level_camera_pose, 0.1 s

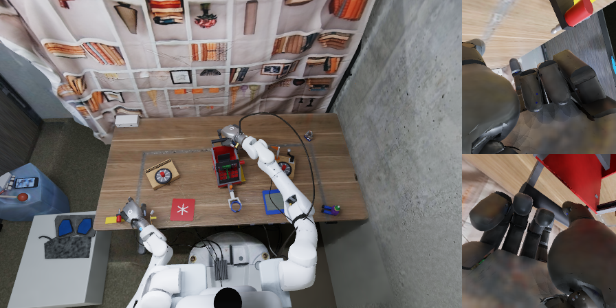R -48 1234 818, -31 93 17, 20 24 -95, 17, tips -45 -145 237, -44 -172 236, -11 -127 173, 11 -126 167, 23 -134 140. L -482 1340 493, -26 88 39, -88 -38 28, 40, tips -76 140 221, -74 191 222, -32 149 128, -13 151 125, 2 165 111. Camera 1419, 0 86 51, 100 0 0
R488809455469593517520524405017t500500500i500500500m500500500r500500500l500500500 L380835373474588539412462528040t500500500i500500500m500500500r500500500l500500500

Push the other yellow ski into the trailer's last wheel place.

R488809455469593517520524405000 L367834359476586544404472502044
